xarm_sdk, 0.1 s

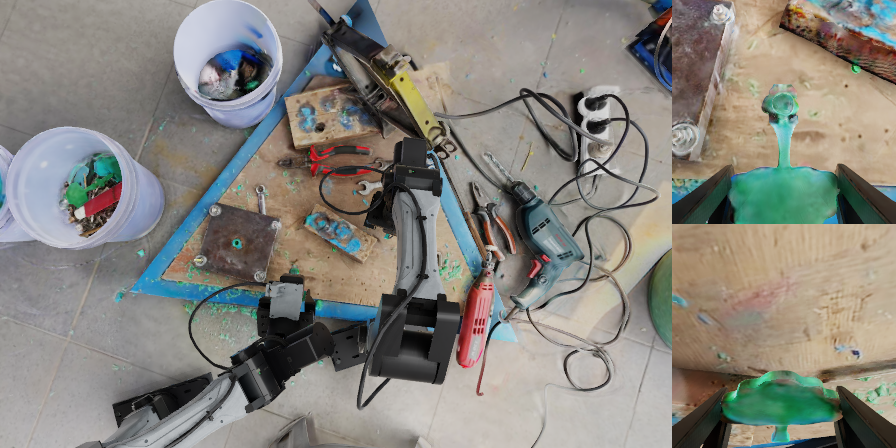R 211 -323 53, -16 10 -98, -59 -81 1, 60. L 142 -95 67, 54 -25 -80, -38 -92 3, 57. Camera 176 -199 981, 8 -2 -100, -31 -95 0
right.set_servo_cartesian([210.8, -322.8, 52.7, 179.2, 10.7, -36.5])
right.set_gripper_position(523)
left.set_servo_cartesian([142.4, -94.7, 67.5, 177.6, -36.4, -21.0])
left.set_gripper_position(494)

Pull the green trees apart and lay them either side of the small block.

right.set_servo_cartesian([211.3, -325.4, 34.5, 179.8, 8.3, -31.5])
right.set_gripper_position(480)
left.set_servo_cartesian([141.4, -62.6, 44.7, 180.9, -37.2, -14.0])
left.set_gripper_position(442)
